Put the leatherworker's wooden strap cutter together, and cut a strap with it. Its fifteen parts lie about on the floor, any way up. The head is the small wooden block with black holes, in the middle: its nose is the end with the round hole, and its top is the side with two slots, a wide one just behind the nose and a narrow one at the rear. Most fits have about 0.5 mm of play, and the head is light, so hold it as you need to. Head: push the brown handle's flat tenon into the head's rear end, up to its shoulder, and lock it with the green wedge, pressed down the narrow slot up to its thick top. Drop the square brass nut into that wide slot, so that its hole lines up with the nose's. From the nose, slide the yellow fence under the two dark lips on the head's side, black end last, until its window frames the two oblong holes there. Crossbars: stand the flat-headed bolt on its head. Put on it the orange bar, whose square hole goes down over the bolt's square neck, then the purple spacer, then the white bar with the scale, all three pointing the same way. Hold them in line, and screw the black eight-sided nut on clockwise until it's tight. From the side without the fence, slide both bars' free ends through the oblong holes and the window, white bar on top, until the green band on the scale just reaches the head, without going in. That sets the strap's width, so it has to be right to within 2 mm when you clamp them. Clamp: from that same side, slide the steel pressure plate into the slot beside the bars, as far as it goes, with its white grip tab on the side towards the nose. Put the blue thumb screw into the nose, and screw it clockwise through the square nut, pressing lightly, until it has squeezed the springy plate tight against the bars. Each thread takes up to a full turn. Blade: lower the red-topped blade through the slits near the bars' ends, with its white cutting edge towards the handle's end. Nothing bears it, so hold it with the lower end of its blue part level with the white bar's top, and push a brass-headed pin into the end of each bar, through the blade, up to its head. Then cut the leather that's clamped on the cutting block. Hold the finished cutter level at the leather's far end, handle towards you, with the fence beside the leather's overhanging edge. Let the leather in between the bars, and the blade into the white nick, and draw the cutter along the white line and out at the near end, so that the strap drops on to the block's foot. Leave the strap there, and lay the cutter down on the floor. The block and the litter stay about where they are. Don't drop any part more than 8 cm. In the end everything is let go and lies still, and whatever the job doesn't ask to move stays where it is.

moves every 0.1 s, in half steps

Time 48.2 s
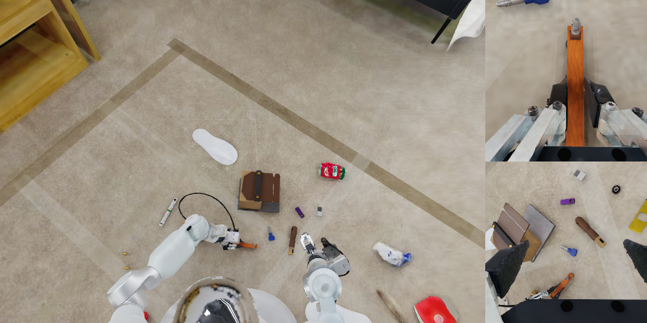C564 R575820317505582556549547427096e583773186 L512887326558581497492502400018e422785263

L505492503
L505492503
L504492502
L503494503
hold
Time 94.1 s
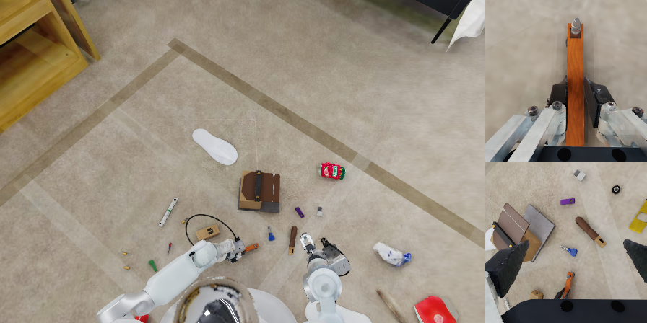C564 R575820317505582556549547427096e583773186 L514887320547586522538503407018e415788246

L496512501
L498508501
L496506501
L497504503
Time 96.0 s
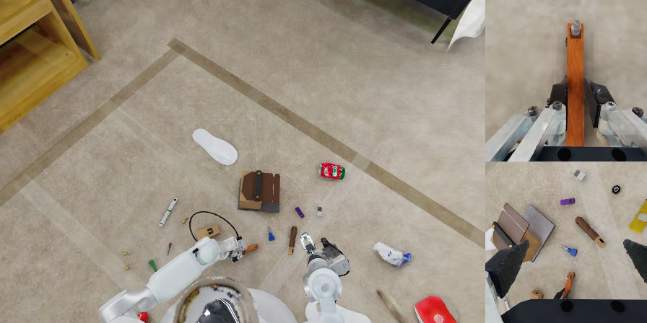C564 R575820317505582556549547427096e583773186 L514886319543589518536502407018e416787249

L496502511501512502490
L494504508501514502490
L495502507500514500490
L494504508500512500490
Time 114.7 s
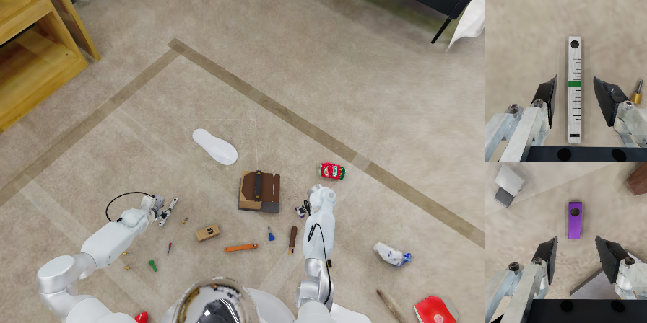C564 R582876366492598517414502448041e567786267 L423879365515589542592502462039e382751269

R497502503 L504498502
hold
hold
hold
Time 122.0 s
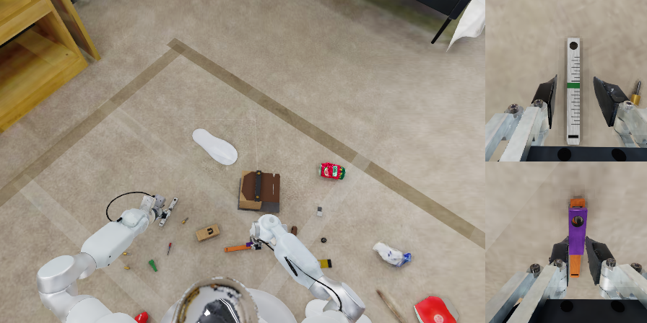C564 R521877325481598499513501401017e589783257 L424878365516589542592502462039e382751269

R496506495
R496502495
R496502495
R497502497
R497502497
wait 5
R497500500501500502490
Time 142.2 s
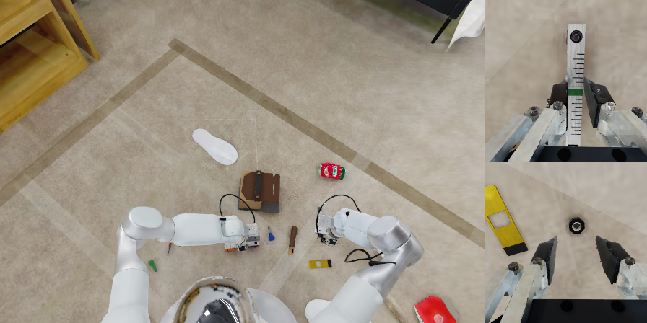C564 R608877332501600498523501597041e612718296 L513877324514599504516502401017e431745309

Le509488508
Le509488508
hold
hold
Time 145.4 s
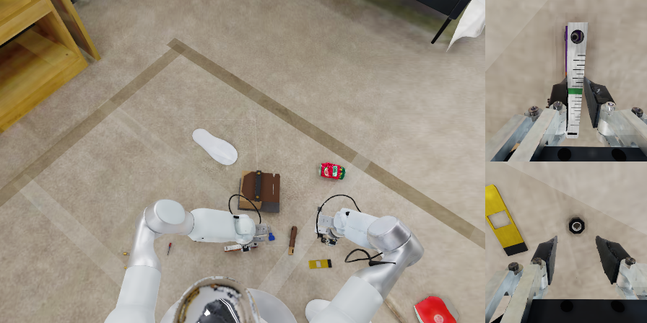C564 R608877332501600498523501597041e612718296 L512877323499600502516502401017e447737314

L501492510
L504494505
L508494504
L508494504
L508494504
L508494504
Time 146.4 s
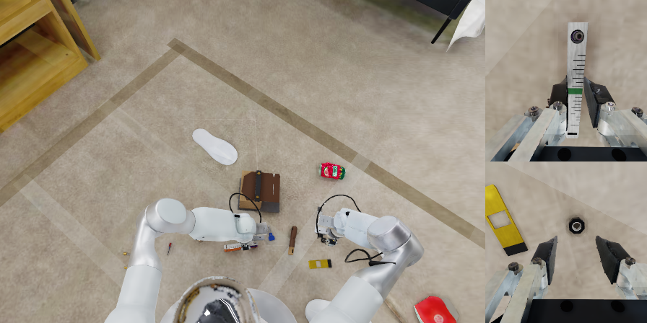C564 R608877332501600498523501597041e612718296 L512876324498600502516502401017e448735314

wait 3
L502502499
L502504496
L502504496
L500504494
hold
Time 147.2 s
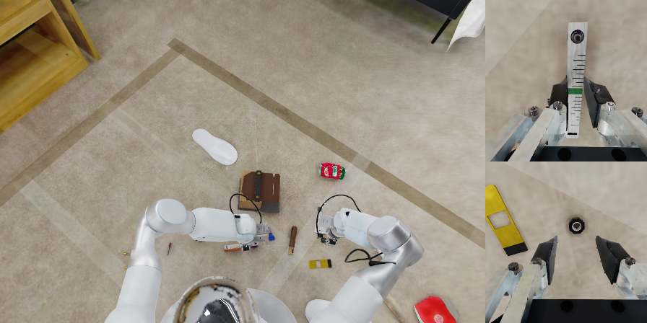C564 R608877332501600498523501597041e612718296 L512877324499600502516502401017e448736314

hold
hold
L499502498
L499502498
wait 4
L496502501502500499490
L494502502
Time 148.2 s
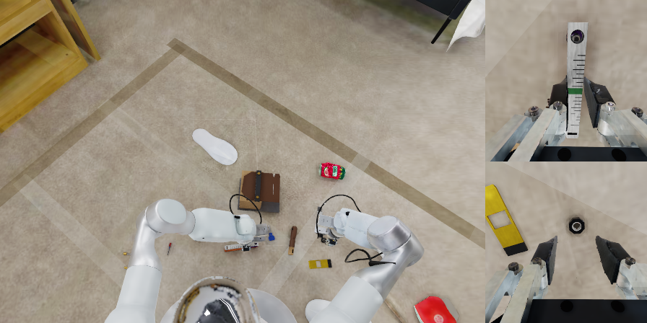C564 R608877332501600498523501597041e612718296 L512877324499600503515503401017e448736314

L492502499
L496502501
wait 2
L497504500
L497506500
L498508501
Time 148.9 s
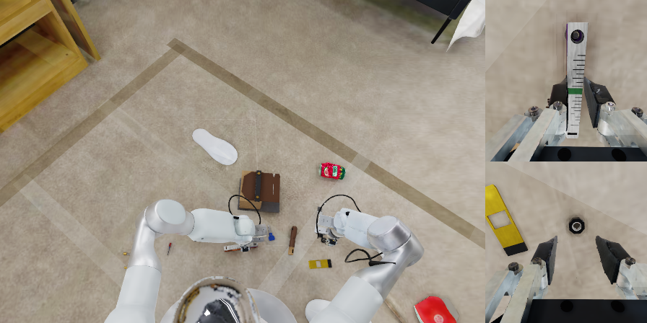C564 R608877332501600498523501597041e612718296 L512878323499600503515503401017e448737314

L498506504
L498508501
L497510500
L496508498
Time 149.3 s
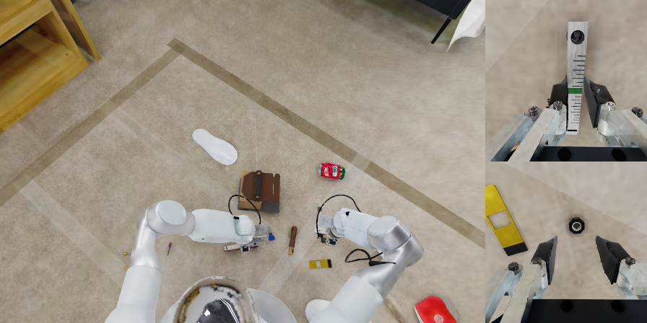C564 R608877332501600498523501597041e612718296 L512879324500600503516503401017e448737314

L496504498
hold
hold
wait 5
L498502501502500496490
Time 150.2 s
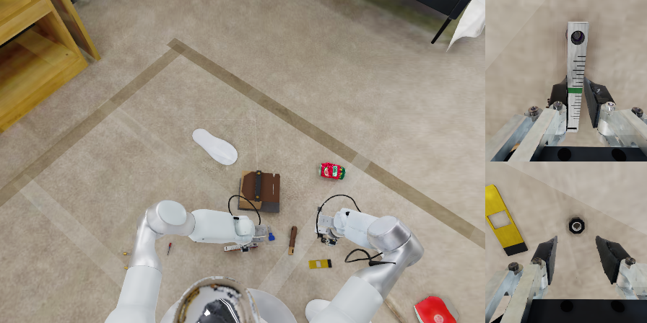C564 R608877332501600498523501597041e612718296 L512880324500600503515503401017e448738314

L500504503502500490490
L499502498500500494514
L499500498499500498512
L499500498500500500510
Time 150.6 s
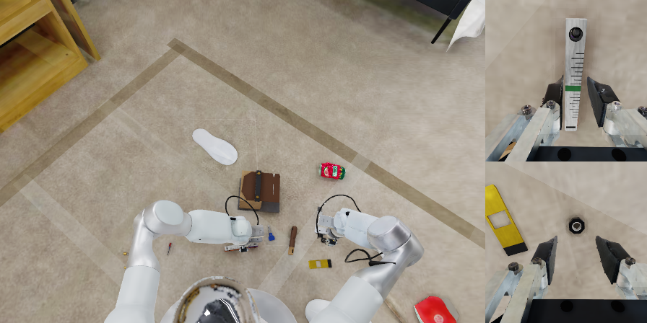C564 R608877332501600498523501597041e612718296 L511880324503600503516503401026e446738314

hold
L503498500
L504498499
hold
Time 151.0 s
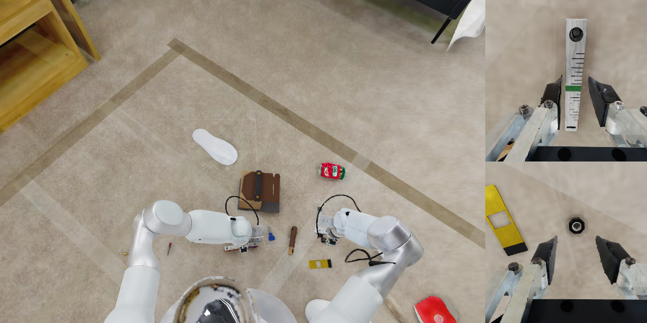C564 R608877332501600498523501597041e612718296 L511880324503600504516503401028e445738313

L501500502501500489500
L497502500503500479500
L487506498502500477500
L491508492503500476500
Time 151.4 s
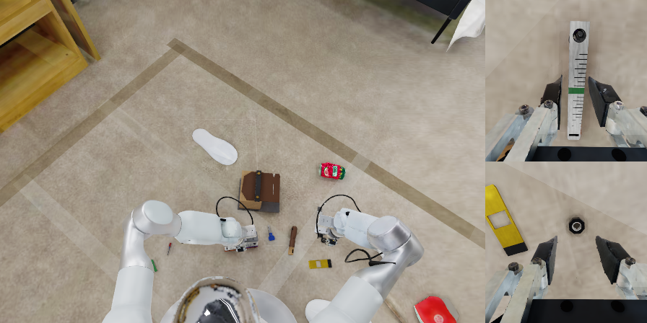C564 R608877332501600498523501597041e612718296 L512881325518598506516503401028e437738312

L492506491502500475500
L489506491502500475500
L490506495503500476500e438526474
L489508493503500479500e441530471
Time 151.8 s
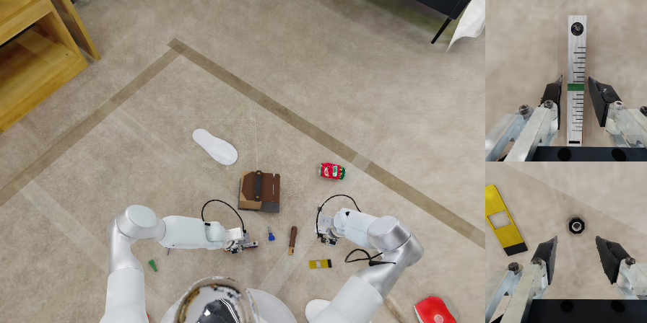C564 R608877332501600498523501597041e612718296 L512882324534594509516503401028e426741309

L496504495500498487472
L500500500499500496472
L505496503500500500481
L500500503501500502483
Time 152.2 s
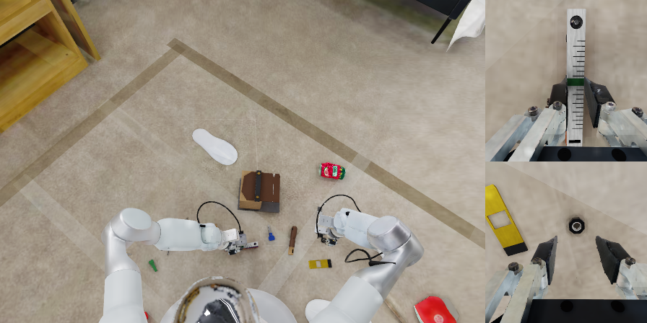C564 R608877332501600498523501597041e612718296 L511883323539592508516502401018e422743307

L503498503500500500483
L501498502500500500483
hold
hold
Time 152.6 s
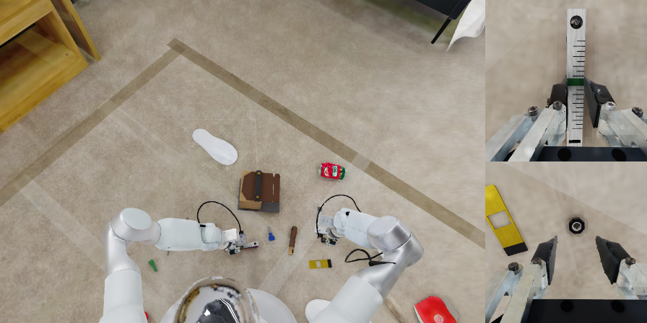C564 R608877332501600498523501597041e612718296 L511883323539592508516502401018e422743307

hold
hold
L498496501498502504490
L497492500498502507490
L497490500499502511490
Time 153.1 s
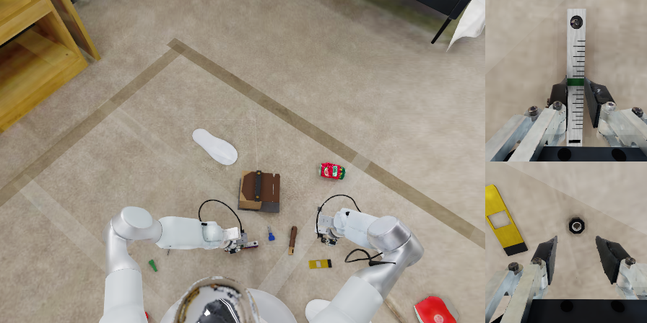C564 R608877332501600498523501597041e612718296 L510882324535593508516502401018e424742308

L497490497496502514490
L503488497496502514490e512498505
L502488499497500515490e514500504
L505490496497498515490
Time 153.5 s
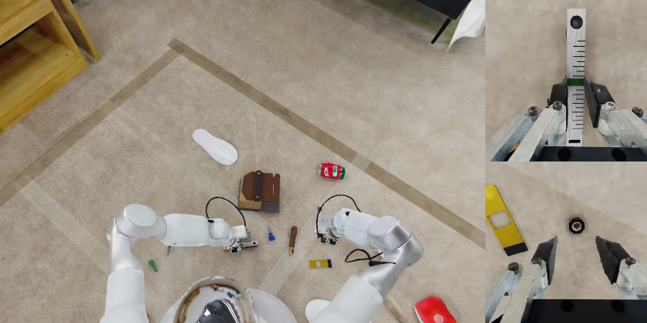C564 R608877332501600498523501597041e612718296 L509880323524597505515502401018e427740310

L505490496499500514490
L503492500501502507490
hold
hold
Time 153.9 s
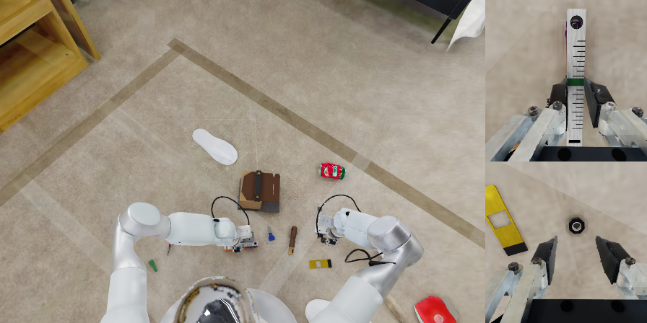C564 R608877332501600498523501597041e612718296 L510878323519598505515502401018e430739311

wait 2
L497502500
hold
L498504501
hold
L498504501
Le510494505
L502504499e512492505
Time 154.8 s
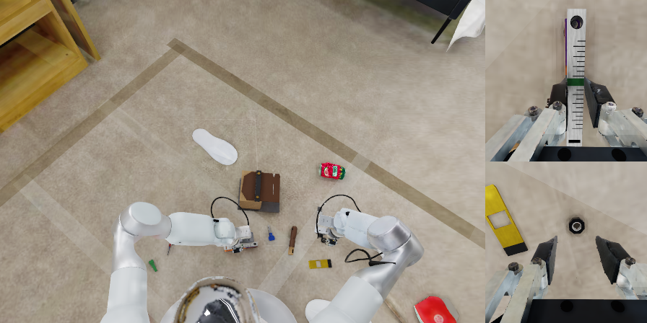C564 R608877332501600498523501597041e612718296 L509879323519598505515502401018e430739311

L500502503
L500504503
L501504502
L501504502
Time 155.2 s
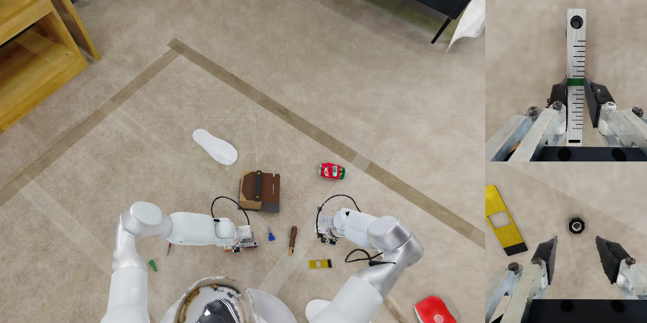C564 R608877332501600498523501597041e612718296 L510879324519598505515502401018e431739311

L500504500
L499506498
L497506497
L497506497
L497506497
L497506497
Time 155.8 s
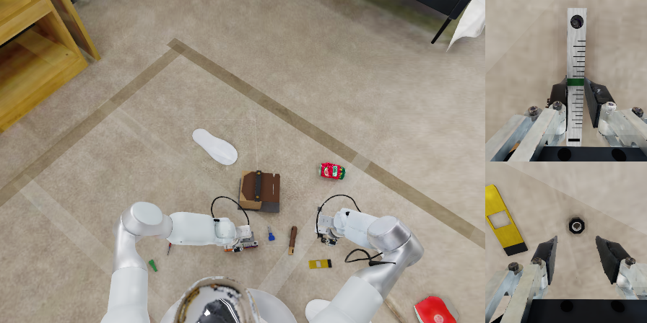C564 R608877332501600498523501597041e612718296 L510880324519598505515503401018e431739311

L499506496
L499506496
L499506498
L499504498
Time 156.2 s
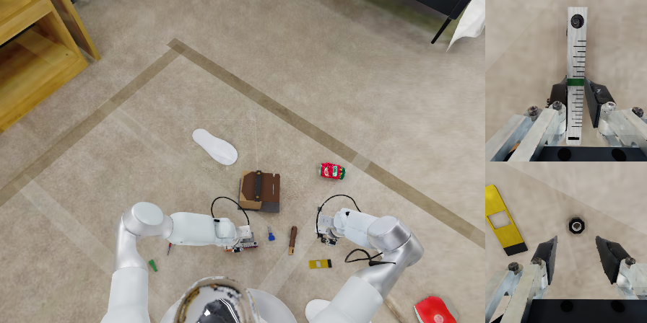C564 R608877332501600498523501597041e612718296 L510880324519598505515502401018e432739311

hold
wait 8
L500496500500500503490
L500492500499500508490
L501494502
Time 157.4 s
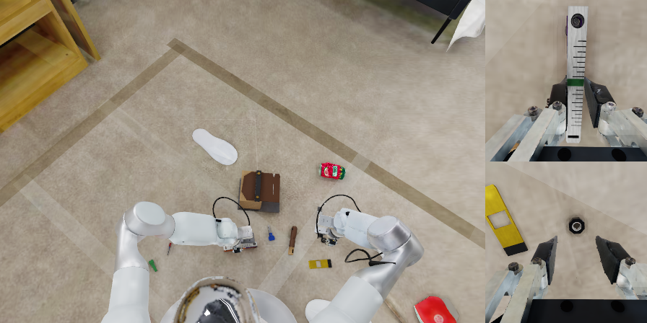C564 R608877332501600498523501597041e612718296 L509880323516599505515502401018e433739312

L505496503
L502494506501500504490
L502492506499500508490
L505492506
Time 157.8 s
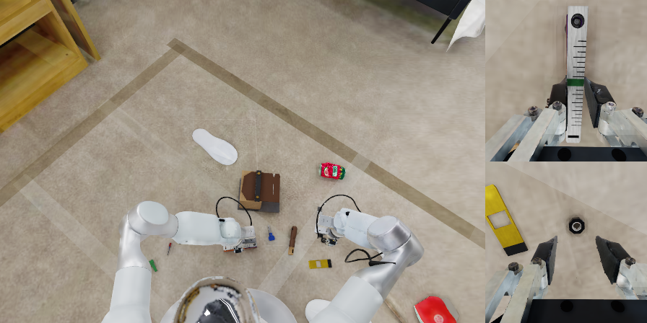C564 R608877332501600498523501597041e612718296 L509880323511599504514502401018e435739312

L505492509
L501496504
L503496503
L503496503
L503496503
L503496503
hold
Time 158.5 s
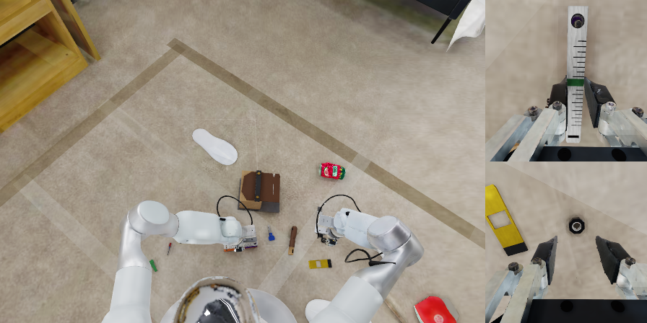C564 R608877332501600498523501597041e612718296 L509879324511599504514503401018e436738312

hold
hold
L499500498
L496500495
L497500497
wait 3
L500504500
L500510500
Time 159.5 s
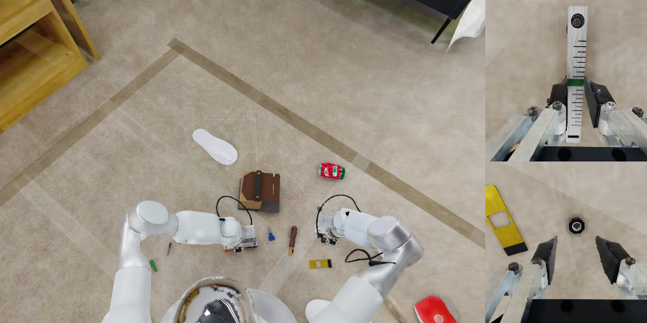C564 R608877332501600498523501597041e612718296 L509879324512599504515503401018e435738312

L500508500
L500506497
L500504497
L500504497
L500502497
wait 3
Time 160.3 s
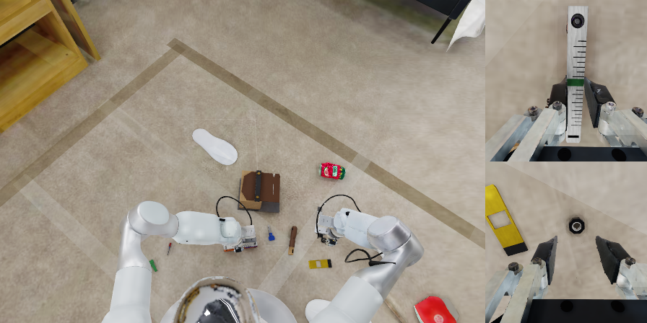C564 R608877332501600498523501597041e612718296 L509880324512599504515503401018e436739312

hold
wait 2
L500504500
L500508500
L502510499
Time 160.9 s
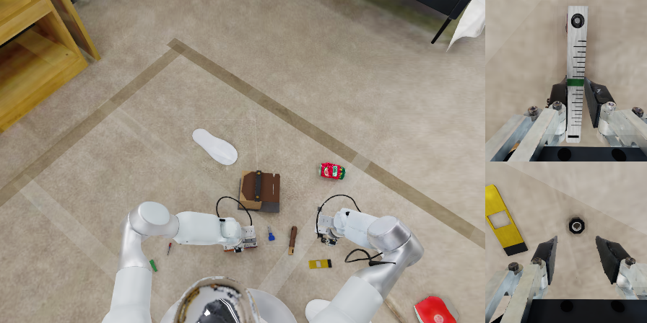C564 R608877332501600498523501597041e612718296 L509881323512599504514503401018e436739312

L500510500
L501506502
hold
hold
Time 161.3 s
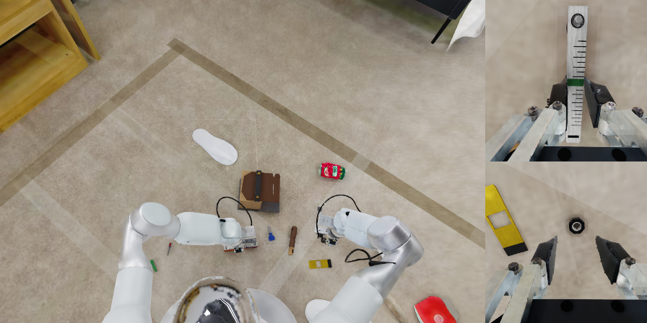C564 R608877332501600498523501597041e612718296 L509882324511599504514503401018e437740312

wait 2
L500506500
L500512500
L499510498
L500508500
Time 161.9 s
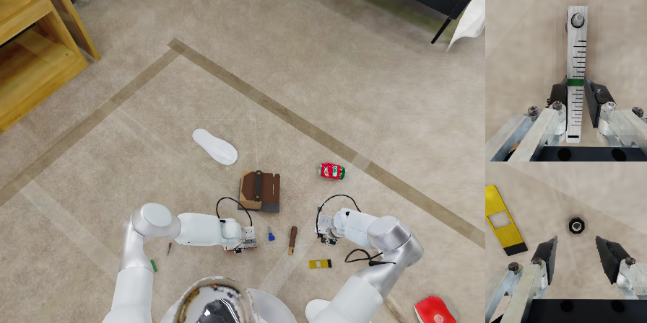C564 R608877332501600498523501597041e612718296 L509884323512599504514503401018e437741311

L500508500
L500506500
hold
hold
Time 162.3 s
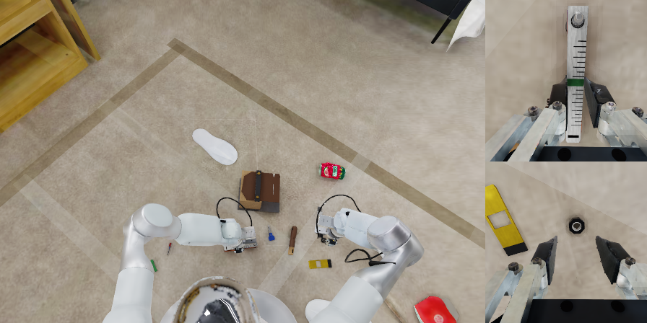C564 R608877332501600498523501597041e611719296 L509884324512599504514503401018e438742311

hold
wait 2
R500524503502492499500 L497502500500500500519
R501548507502484499500 L497502500500500500519
R500552503499488498500 L490502498502500490517
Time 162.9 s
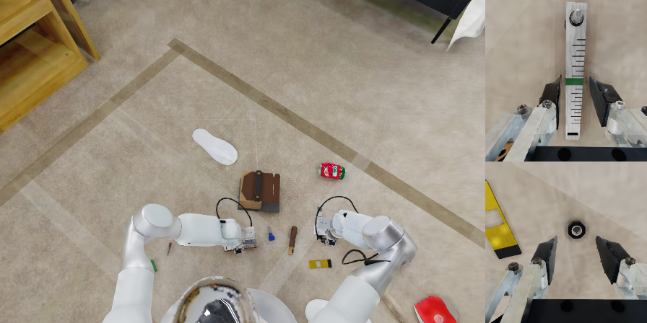C564 R608882332502600499517501599041e609723298 L509885324513599505514503401032e436742311

R501542504 L487498500503500479507
R498528504 L471500493502498472500
R497520503 L472500489503500466500
R497510503500498500460 L468502487503500466500
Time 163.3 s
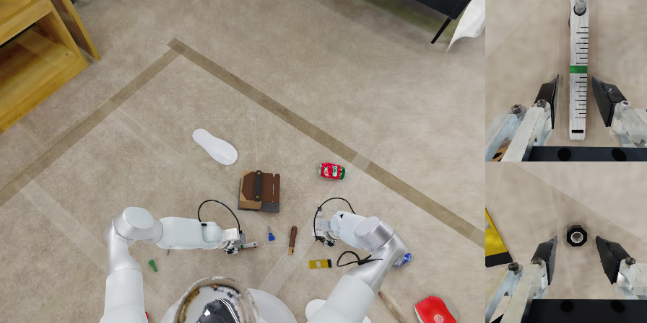C564 R609887332502600499516501599036e607727299 L506885324535593508515503401036e422743307

R497504503500498500460 L468502490503498466500e421522460
R497474503501498502469 L471506491501498467500e430530455
R497448500501498502480 L469510495503498469500
R479438500500488500480 L476516502504498473500
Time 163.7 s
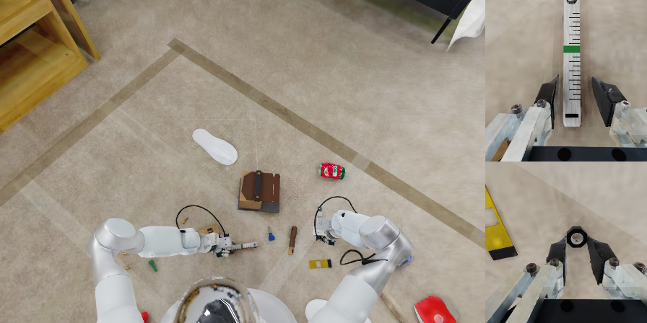C564 R608883332502600499515501599021e608724298 L503886322555583510515502401036e411748300

R455444496500474500480 L477524504503498479500
R432468494500466503490e501468504 L485516504502498490500
R431486493498464501490e492486509 L490508506
R428494490498464501490 L501498507
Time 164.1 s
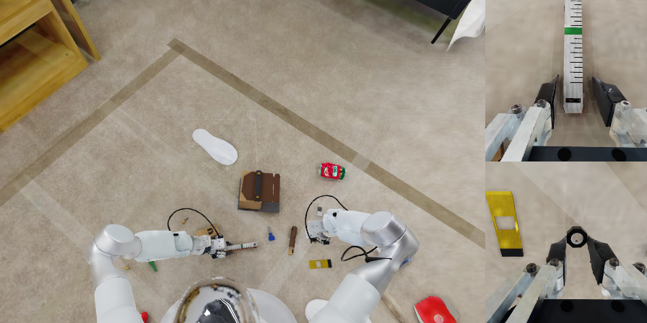C564 R597876331503600499489501599021e608716300 L500890322561578511516501401036e409752296

R427494494500462500490 L502496506
R427494494500462500490 L503496503
R427494491500462500490 L503496503
R428496493500462500490
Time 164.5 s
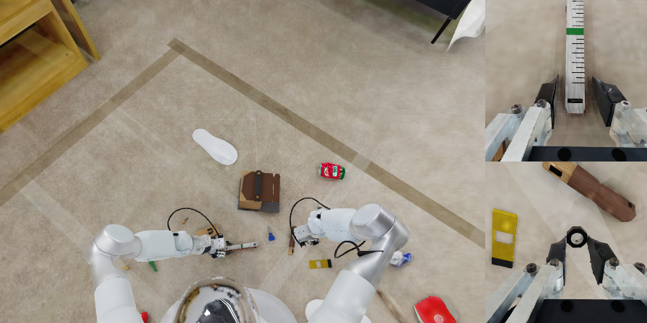C564 R583875330503600500463501593021e602714305 L500890322562578511516502401036e409752296

R430496491498462501490
R430494491498460501490e470498520
R428494493500460500490e469498519
R425494493501462502490
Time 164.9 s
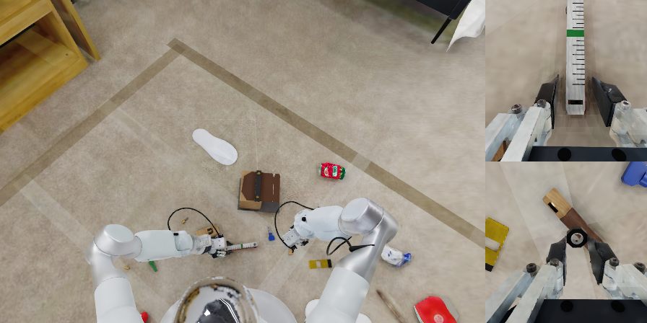C564 R570874329503600501439501579021e595714310 L500889322562578511516502401036e409752296

R425494493500462503490
R430494491498462501490
R431496493500462500490
R430496491500462500490
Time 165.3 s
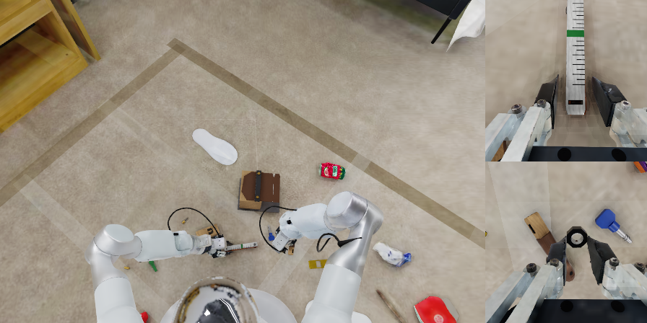C564 R556873328502600502420500560021e585713314 L500889322562578511516502401036e409752296

R428494490500460500490
R430494491499460498490
R434494490499464498490e461504512
R456496495500478500490e485506504
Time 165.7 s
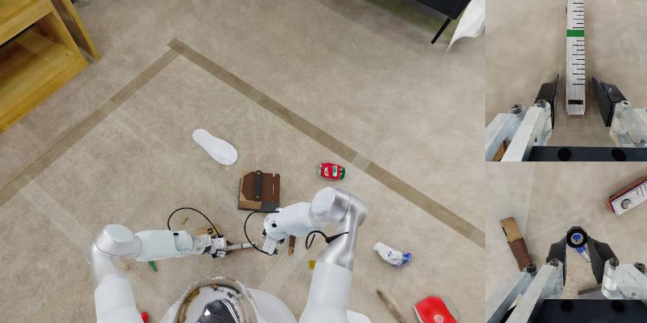C564 R545872328503600502408502538021e576712318 L500889322562578511516502401036e409752296

R462498493498482501490
R465500493498478501490
R462498495500480500490
R472498498500484500490e497510500
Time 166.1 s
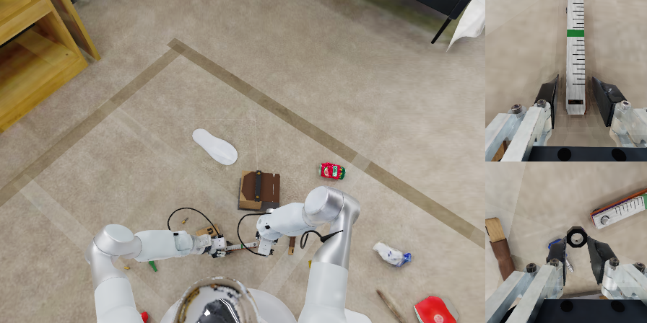C564 R537871326502600502403501525021e572713319 L500889322562578511516502401036e409752296

R483498499500490500490e512512495
R486504496498496501490
R487508498500494500490
R486510499500492500490
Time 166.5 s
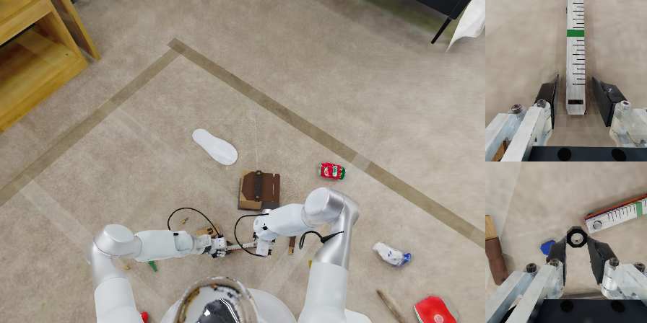C564 R534872326501600502402501520021e573715318 L500889322562578511516502401036e409752296

R484510500500492500490e505520496
R486510502500494500490e510524494
R487510498498496501490
R494506500
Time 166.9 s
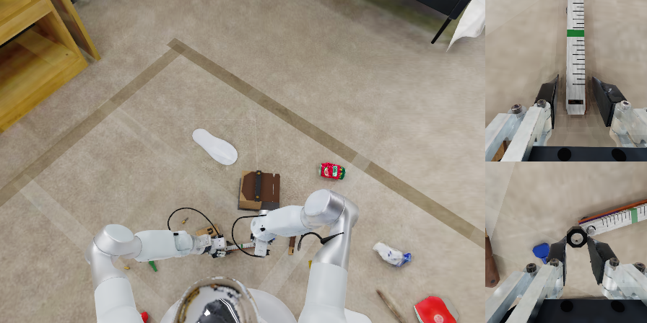C564 R532874326501600501401501516021e573718318 L500889322562578511516502401036e409752296

R497502503
hold
hold
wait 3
R491502502
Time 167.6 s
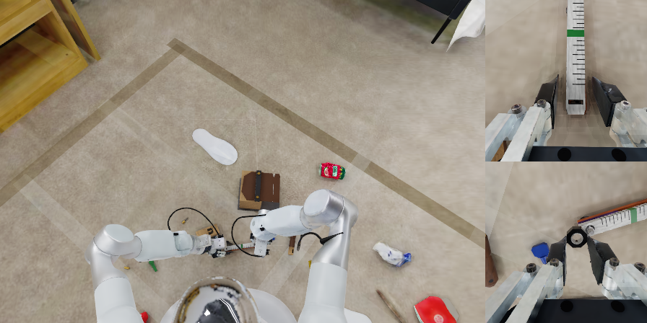C564 R531874326501600501401501515021e573719318 L500889322562578511516502401036e409752296

R484502503
R483502501
R486502502e513518494
R488506502e518522493
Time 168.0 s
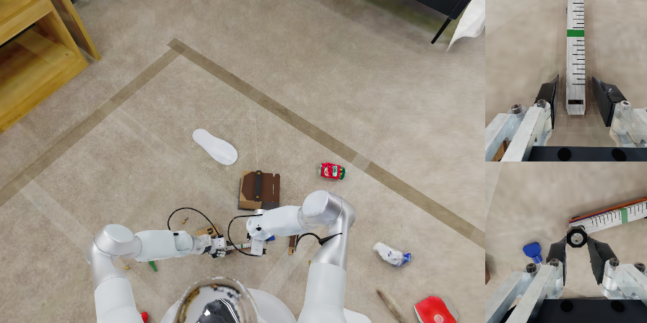C564 R528875327501600501401501514021e572721318 L500889322562578511516502401036e409752296

R488510502500504503490
R493508501
R498504501
hold
